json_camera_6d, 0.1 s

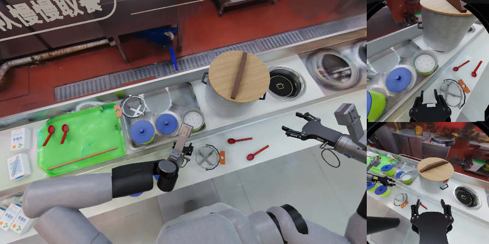R 391 0 618, -52 -40 75, 76 -62 20, 70. L 11 101 803, 26 -27 93, 92 37 -15, 36. Camera 845, 0 -34 -94
{"right": {"position": [0.391, 0.000, 0.618], "rotation": [-0.388, -0.673, -0.630, 0.759, -0.621, 0.195], "gripper": 0.070}, "left": {"position": [0.011, 0.101, 0.803], "rotation": [0.299, -0.889, -0.346, 0.919, 0.366, -0.149], "gripper": 0.036}}

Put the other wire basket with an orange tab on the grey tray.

{"right": {"position": [0.391, 0.000, 0.618], "rotation": [-0.388, -0.673, -0.630, 0.759, -0.621, 0.195], "gripper": 0.070}, "left": {"position": [0.035, 0.129, 0.833], "rotation": [0.279, -0.907, -0.315, 0.935, 0.331, -0.125], "gripper": 0.036}}
